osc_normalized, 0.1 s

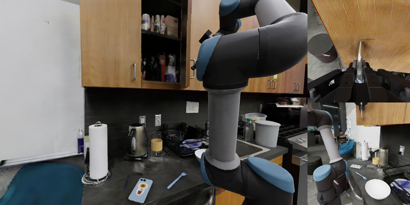R 300 -96 613, 52 42 -74, 63 -77 0, 9. Camera 37 555 455, 64 -76 -6, -76 -64 1

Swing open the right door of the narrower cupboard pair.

[-0.008, -0.006, 0.011, -0.004, -0.004, 0.000, -0.07]
